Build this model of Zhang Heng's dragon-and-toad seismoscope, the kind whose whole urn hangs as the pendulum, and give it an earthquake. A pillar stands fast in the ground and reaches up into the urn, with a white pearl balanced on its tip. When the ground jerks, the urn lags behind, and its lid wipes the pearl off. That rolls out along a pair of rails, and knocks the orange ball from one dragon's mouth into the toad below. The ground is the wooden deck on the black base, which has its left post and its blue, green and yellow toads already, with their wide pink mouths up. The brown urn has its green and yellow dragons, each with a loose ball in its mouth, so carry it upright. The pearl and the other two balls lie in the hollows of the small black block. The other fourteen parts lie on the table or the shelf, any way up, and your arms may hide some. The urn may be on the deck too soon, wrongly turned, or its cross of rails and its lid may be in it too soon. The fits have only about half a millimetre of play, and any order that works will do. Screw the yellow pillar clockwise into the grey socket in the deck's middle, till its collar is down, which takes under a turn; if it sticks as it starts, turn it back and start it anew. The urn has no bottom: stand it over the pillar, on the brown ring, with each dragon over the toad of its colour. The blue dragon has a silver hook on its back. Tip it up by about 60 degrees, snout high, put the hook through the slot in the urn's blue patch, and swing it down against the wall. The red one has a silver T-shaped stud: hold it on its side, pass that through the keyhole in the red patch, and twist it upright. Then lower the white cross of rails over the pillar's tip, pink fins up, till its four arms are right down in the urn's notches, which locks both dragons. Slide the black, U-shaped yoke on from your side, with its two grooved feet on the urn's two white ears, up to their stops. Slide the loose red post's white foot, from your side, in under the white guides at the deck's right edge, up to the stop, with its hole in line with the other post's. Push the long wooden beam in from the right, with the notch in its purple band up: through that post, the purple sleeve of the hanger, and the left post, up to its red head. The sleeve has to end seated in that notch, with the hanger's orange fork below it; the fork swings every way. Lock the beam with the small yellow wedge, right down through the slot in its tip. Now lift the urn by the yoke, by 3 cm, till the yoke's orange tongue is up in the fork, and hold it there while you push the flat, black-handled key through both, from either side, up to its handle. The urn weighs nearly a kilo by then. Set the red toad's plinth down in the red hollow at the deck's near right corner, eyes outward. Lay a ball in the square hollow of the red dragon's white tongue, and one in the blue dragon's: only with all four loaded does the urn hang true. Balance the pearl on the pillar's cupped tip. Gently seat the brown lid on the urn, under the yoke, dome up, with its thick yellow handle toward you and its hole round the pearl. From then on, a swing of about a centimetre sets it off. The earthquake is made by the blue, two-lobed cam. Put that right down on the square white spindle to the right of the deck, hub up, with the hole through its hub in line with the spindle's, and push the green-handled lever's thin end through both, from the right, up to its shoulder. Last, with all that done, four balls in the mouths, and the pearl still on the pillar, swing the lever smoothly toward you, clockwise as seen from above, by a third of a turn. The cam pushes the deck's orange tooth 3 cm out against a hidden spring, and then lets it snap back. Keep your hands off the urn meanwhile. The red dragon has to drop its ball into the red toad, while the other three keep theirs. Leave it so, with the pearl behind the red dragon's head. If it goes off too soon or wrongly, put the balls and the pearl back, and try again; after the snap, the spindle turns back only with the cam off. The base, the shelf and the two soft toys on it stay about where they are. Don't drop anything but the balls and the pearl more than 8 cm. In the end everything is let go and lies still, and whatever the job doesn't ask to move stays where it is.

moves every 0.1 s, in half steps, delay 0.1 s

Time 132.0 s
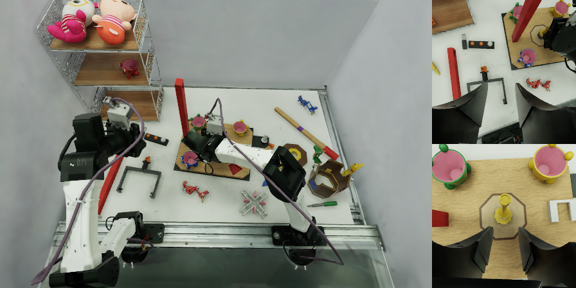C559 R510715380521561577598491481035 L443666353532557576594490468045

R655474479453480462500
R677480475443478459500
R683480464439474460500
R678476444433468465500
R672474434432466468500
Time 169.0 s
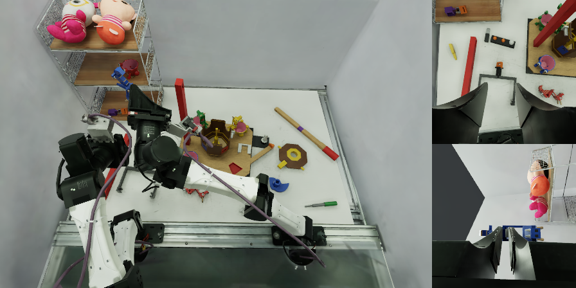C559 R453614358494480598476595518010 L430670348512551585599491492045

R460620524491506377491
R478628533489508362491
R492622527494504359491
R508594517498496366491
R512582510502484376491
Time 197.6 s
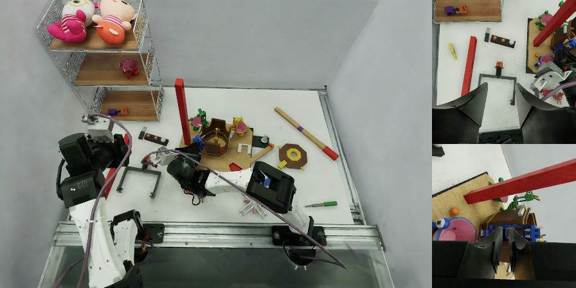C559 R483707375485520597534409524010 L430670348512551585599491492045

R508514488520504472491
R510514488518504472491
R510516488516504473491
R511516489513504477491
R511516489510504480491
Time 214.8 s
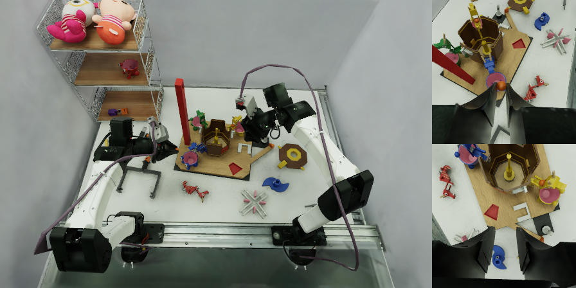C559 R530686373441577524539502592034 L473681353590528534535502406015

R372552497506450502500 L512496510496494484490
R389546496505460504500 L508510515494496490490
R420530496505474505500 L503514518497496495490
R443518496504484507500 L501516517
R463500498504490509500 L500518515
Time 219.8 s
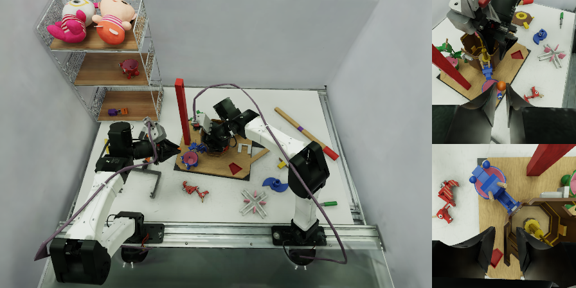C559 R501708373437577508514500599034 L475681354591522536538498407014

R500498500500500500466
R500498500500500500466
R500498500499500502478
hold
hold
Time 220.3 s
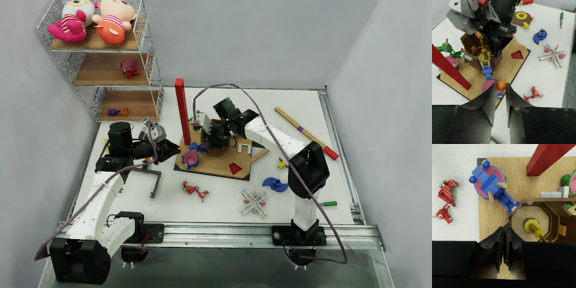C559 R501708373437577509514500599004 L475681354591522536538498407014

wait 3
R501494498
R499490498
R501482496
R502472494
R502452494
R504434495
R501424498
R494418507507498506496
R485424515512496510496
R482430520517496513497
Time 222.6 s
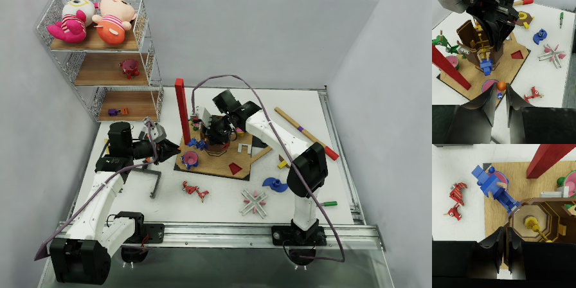C559 R500699373437577507514502599004 L475681354591522536538498407014

R500486500
R500488500
R501488498
R500492500
hold
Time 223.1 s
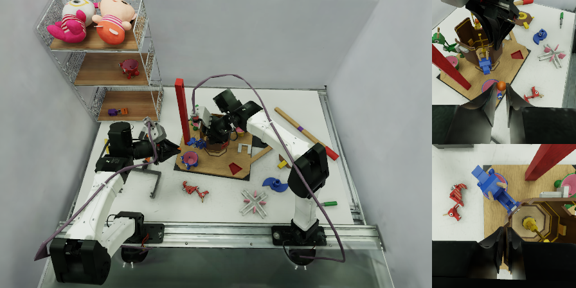C559 R500697372436576508513501599004 L475681354591522536538498407014

hold
R500506500
R500506500
R500506500
R500506500
R500506500
R500506500
R500506500
R500506500
R502504501
R502502499
R505492495499502498496
R507484491
R511470491497504497496
R513458489497504497496
R513444489499504498496
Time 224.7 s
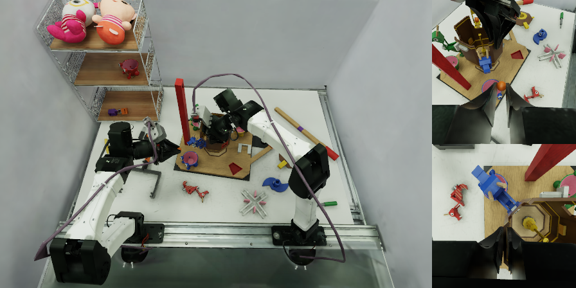C559 R500695372436576508513501599004 L475681354591522536538498407014

R514442487
R518446482497504495496
R519450478495504495496
R522452475493504494496
R521452477495506495496
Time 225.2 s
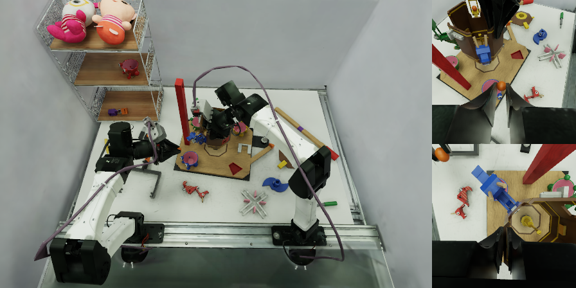C559 R501685371435575509513499599004 L475681354591522536538498407014

R522454475493506494496
R522454475493504494496
R523452477494506492496
R521456479494504492496
R518464480492504492496
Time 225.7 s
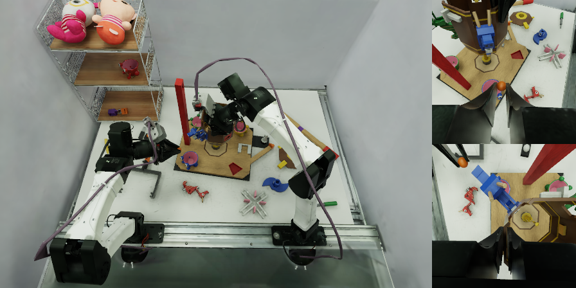C559 R502674369434574510513498599004 L475681354591522536538498407014

R518476482491504489496
R515490483489506489496
R513502485489506489496
R517514476489506489496
R520518466491506489496
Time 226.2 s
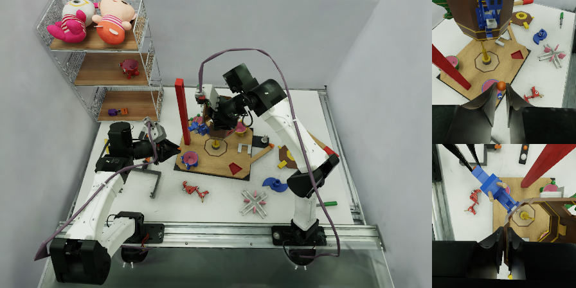C559 R504664366433573512514497599004 L475681354591522536538498407014

R526520451493504490496
R534512437494504492496
R537498429
R536490431
R534498437504496499496
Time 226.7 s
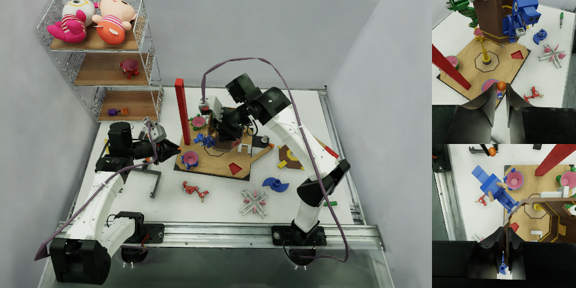C559 R510667355435576507513501599004 L475681354591522536538498407014

R533514443503490497496
R531534450501480496496
R530550454502470494496
R528554452499462496496
R528550452501458498496
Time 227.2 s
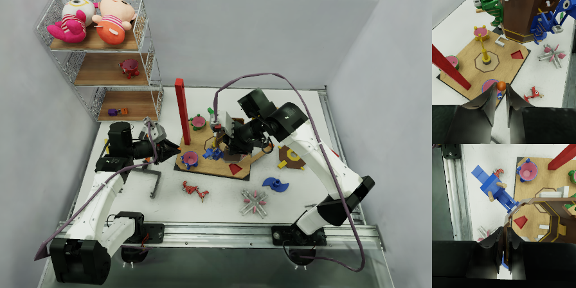C559 R517670344436577502502500600004 L475681354591522536538498407014

R529548450500456500496
R532548447500454500496
R536548446498456499496
R539550444494456498496
R542554439493456496496
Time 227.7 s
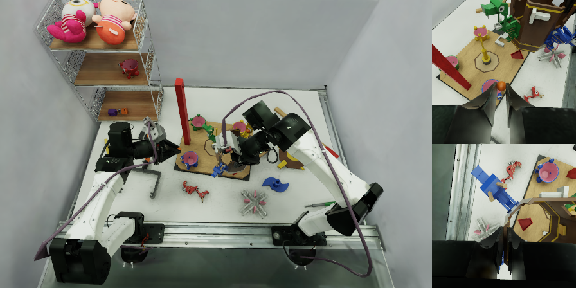C559 R522677336436576489477495597004 L475681354591522536538498407014

R543554435491454495496
R542556431489454495496
R543552429487454496496
R542550431487456496496
R540546432485462496496
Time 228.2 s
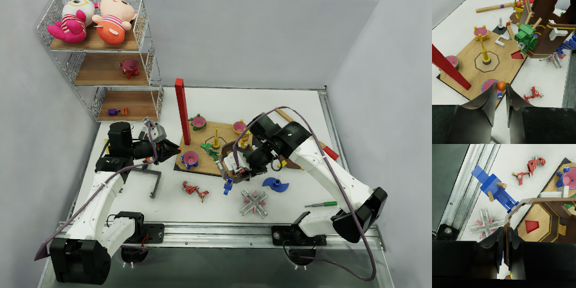C559 R528685328442578476453492588004 L475681354591522536538498407014

R536538438483466495496
R531532442480472496496
R526528445478478496496
R523526446478482496496
R523522446476486495496
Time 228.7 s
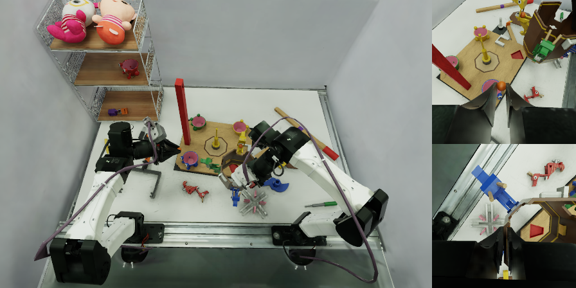C559 R532690324447579469439490579004 L475681354591522536538498407014

R523520448475488493496
R523520448475488493496
R523522446473490492496
R520520450473492492496
R520514452473496492496
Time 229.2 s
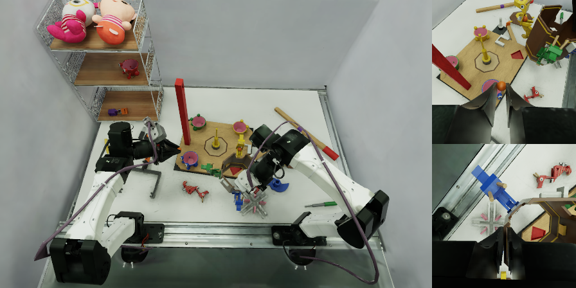C559 R534692322449579467435489575004 L475681354591522536538498407014

R516510457473498492496
R514510456473498492496
R514510456473498492496
R514510458471498492496
R515510461473500492496
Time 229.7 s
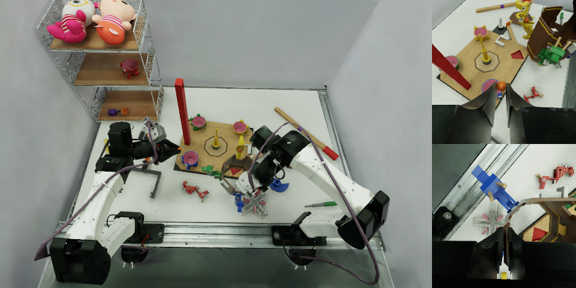C559 R534692320449579465434491574004 L475681354591522536538498407014

R513508468477500493496
R509508476483500493496
R506506485487500494496
R504502495493500496496
hold
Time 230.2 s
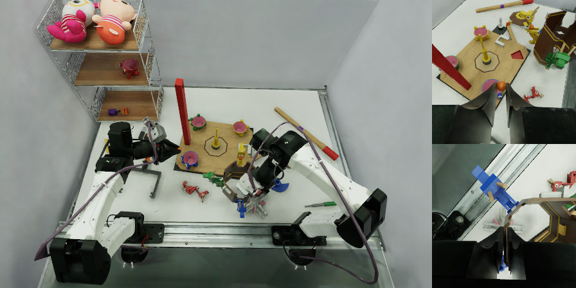C559 R535694316452576457433500574004 L475681354591522536538498407014

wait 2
R499496502
R499496504
R499496504
R499496502
R499496502
R499496502
R499496502
L505500497502504499490
L510500494502506499490
L524508482504516495490
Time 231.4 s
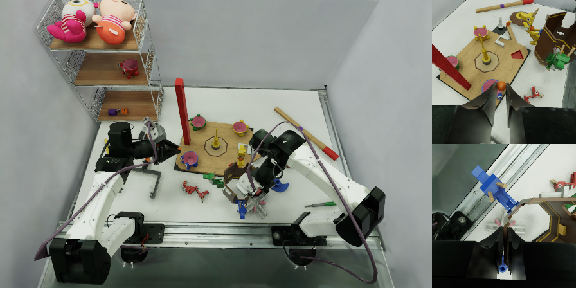C559 R536694316452576456433501574004 L475681355591522536538498407014

L538518467504524493490
L554534449503534490490
L560542436501540490490
L544528448500530492490
L537524448500530492490
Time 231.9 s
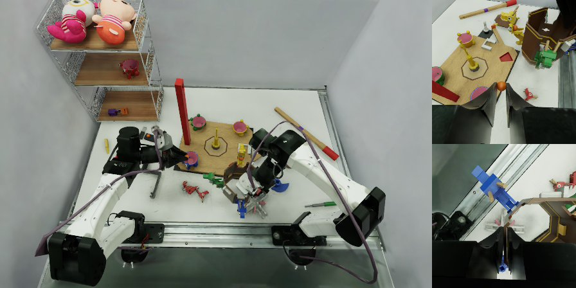C559 R535693316452576456433501574004 L484686347596518520520500402014

L533522449498528491490
L534528445496528491490
L530528446496526493490
L523522455495520495490
L517516461495518495490
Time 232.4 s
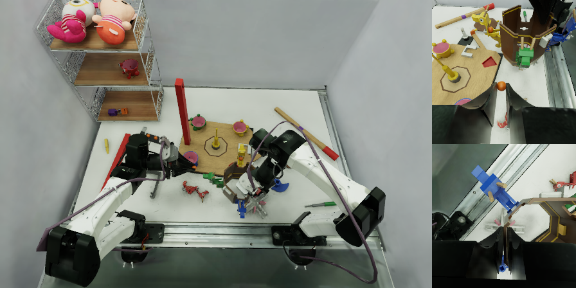C559 R535693316452576456433501574004 L489690339599514506506501400014

L514516465495514496490
L511516468495512496490
L510514472494510498490
L508512473494510498490
L507512475494510498490
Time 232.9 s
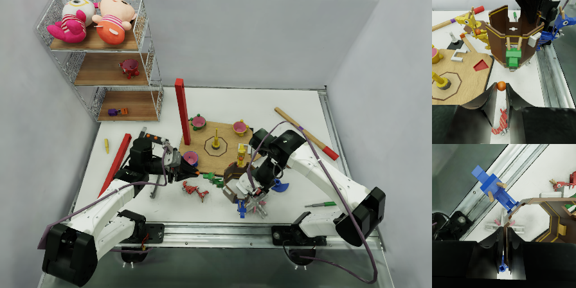C559 R535693316452576456433501574004 L491691335599513500500501400014

L506514473494510498490
L505516474492508500490
L504512478492506500490
L500510484494504500490
L500508485494504500490
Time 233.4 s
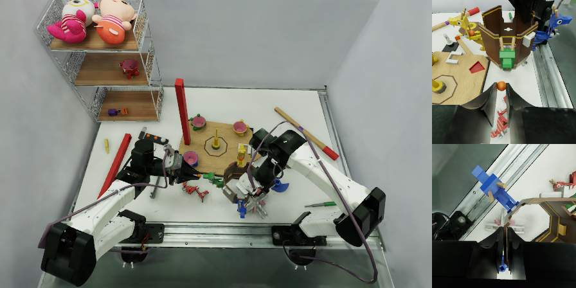C559 R535693316452576456433501574004 L492692334599512497497501400014

L500510485494504500490
L500510485494504500490
L499508487494502500490
L500504492
L499500496
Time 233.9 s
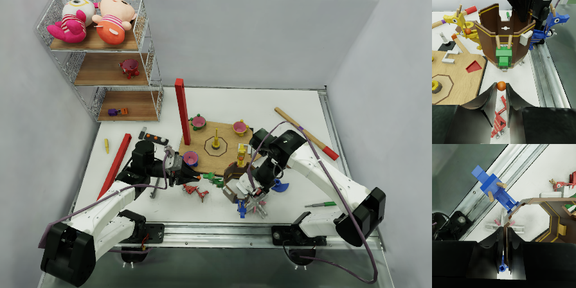C559 R535693316452576456433501574004 L492693332599512496496499400014

hold
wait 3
L501500502
hold
L507498504
L512498503
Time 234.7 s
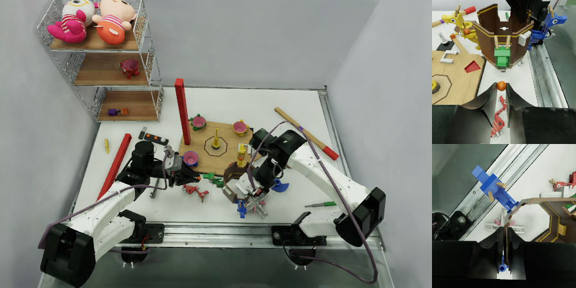C559 R535693316452576456433501574004 L492693332599512495495498400014

L516498502
L517498507
L518500509
L517500513501494502490
L513502512501494502490
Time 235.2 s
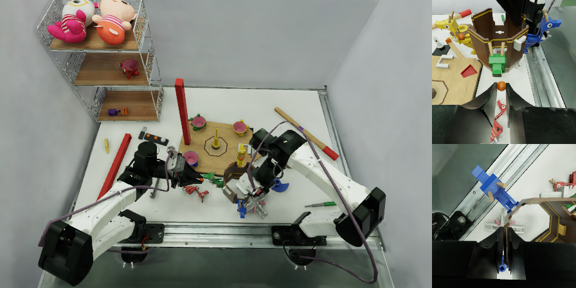C559 R535693316452576456433501574004 L496692330599511492492498400014

L510502515501492502490
L506500516501492502490
L504500516501492502490
L502500515501492502490
L502500515501494502490
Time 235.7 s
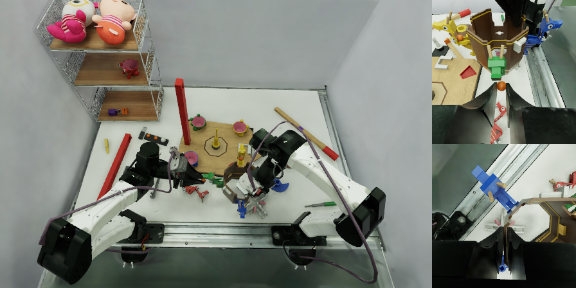C559 R535693316452576456433501574004 L497692330599512492492498400014

L503500513501494502490
L503498511
L502496509
L502494507
L501494504
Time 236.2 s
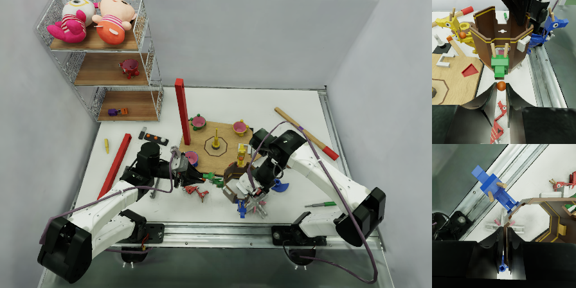C559 R535693316452576456433501574004 L497693331599513495495498400014

L501492504
L499494502
L500496500
hold
hold
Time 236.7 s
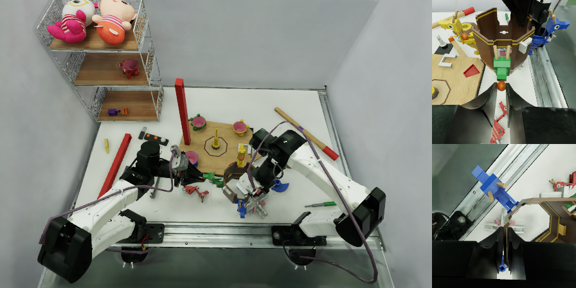C559 R535693316452576456433501574004 L497693331599513495495498400014

hold
L500500500
L502498501
L504498501
L508498502
L512498501501500498490
L516496500
L518494503
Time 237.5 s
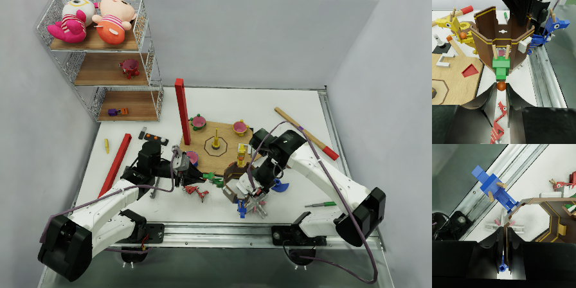C559 R535693316452576456433501574004 L498693331599513494494498400014

L517494505
L517494505
L517494505
L515494504
L515494504
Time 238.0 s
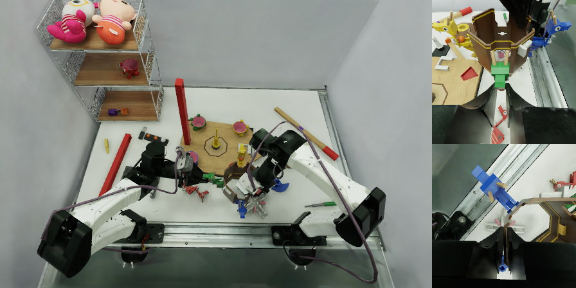C559 R536693316452576456433501574004 L501693331599514493493498400014

L513496504
L512496503
L507498504
L505500504
L503500503
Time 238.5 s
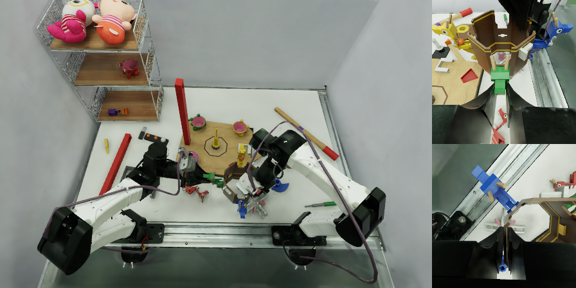C559 R536693316452576456433501574004 L502693331599513494494499400014

hold
hold
hold
L502500501
hold
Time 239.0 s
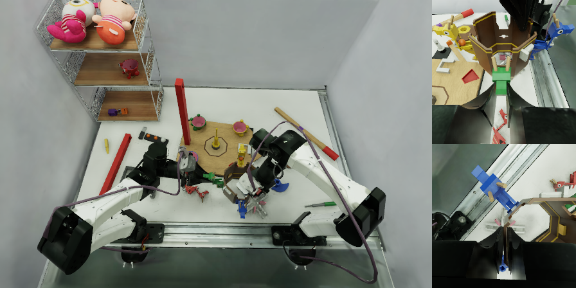C559 R536693316452576456433501574004 L503693331599513494494499400014

L502504501
L502506501
L501508498
L501508498
L499508498
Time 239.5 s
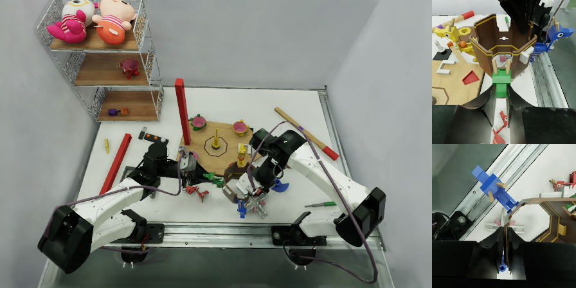C559 R536693316452576457433501575004 L503693331599512495495499400014

L499506498
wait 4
L500500500
hold
L500500500500500500514
L500500500500500500506
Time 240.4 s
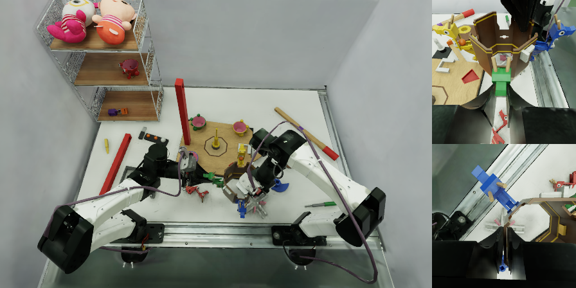C559 R536693316452576457433501575004 L503693331599512495495499400015

L500500500500500500505
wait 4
L498500501
L494500500
L482502497499504502500
L471504494
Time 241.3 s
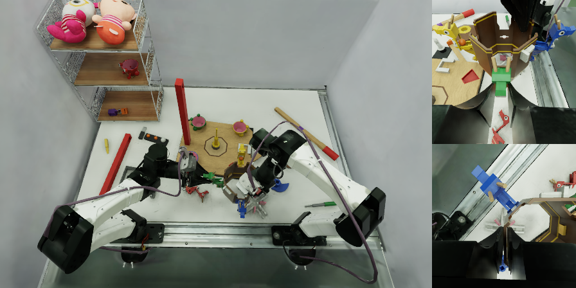C559 R536693316452576457433501575004 L503693331599513495495498400020

L462502494
L462498495
L467500493
L471500492
L477500492
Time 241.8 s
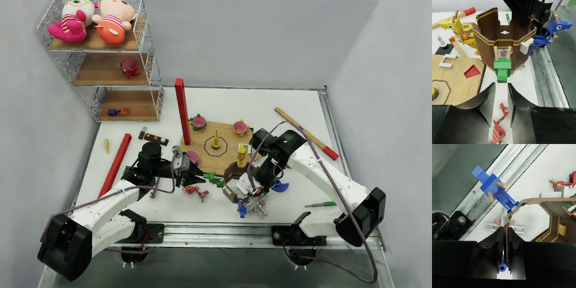C559 R536693316452576457433501575004 L497694332599513495496498400020

L479494494500504500500
L480490498502502499500
L481486503
L485486502
L492488500
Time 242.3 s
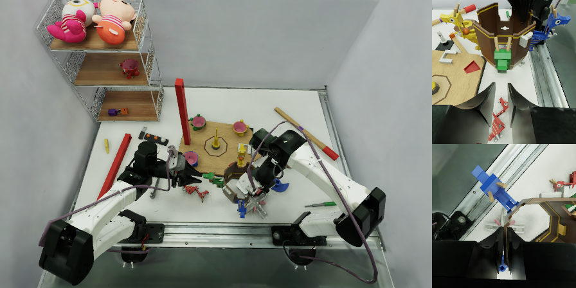C559 R536693316452576457433501575004 L494694332599514496496497400020

L494486498
L496484499
L496484499
L498482501
L498482501
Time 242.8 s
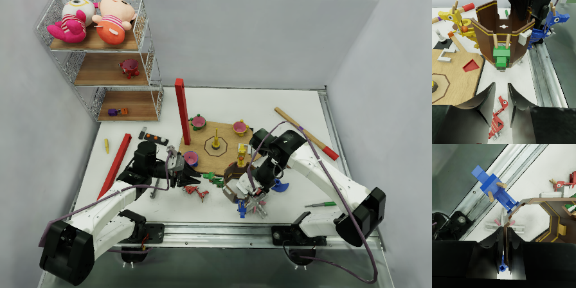C559 R536693316452576457433501575004 L493694331599514495495497400020

L499484502
L500492500
hold
hold
hold
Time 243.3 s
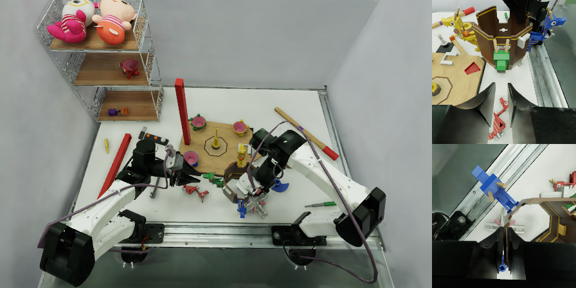C559 R536693316452576457433501574004 L493692332599513494494499400020

hold
L496502505498496501500
L492504508498494501500
L479498523495486503500
L467492536496480505500
L456476552498472506500
L449464556501468504500
L462474539501474504500
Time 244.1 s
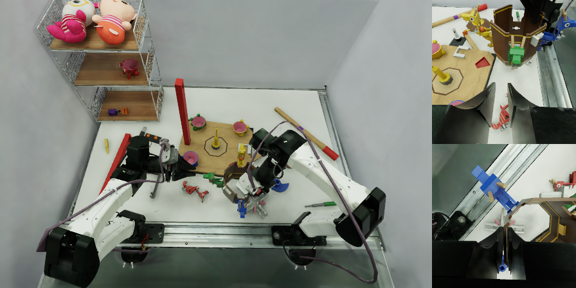C559 R536693316452576457433501574004 L487688340599514508508499400020

L459474536501472504500
R499500502500502500496 L456470538500470506500
L459474536500472506500
R494502500500504500496 L456468538505470505500
R489504501500506500496 L458468532505470505500
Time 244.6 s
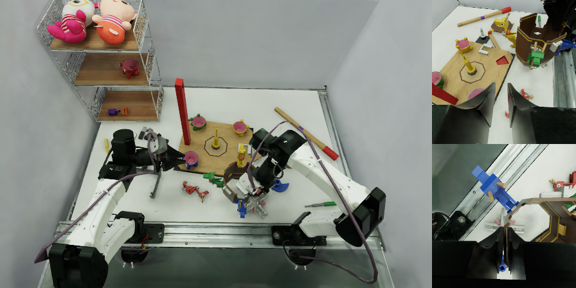C559 R536693316452576457433501575004 L479680346596514524523503403020

R478506498500510500496 L461472528505472505500
R471508494500512500496 L468472524505476504500
R462512487500514500496 L482488514501486504500
R461516485500514500496 L489502509497490503500
R461518485499516498496 L493508509497492503500
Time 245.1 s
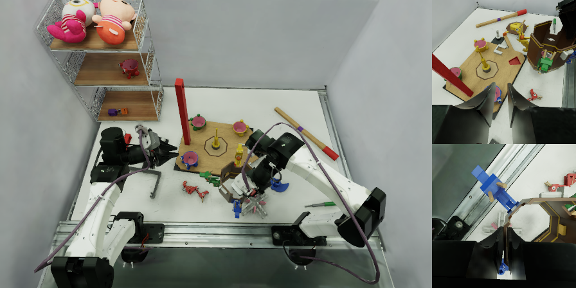C559 R531694315450576459437500577004 L474675349593514534533507406020

R460518489501518498496 L495508511497492503500
R457518492502518499496 L495508511498494501500
R458520494504518499496 L495508509498494501500
R461520497504516501496 L496506507
R464524502506514502496 L496506507
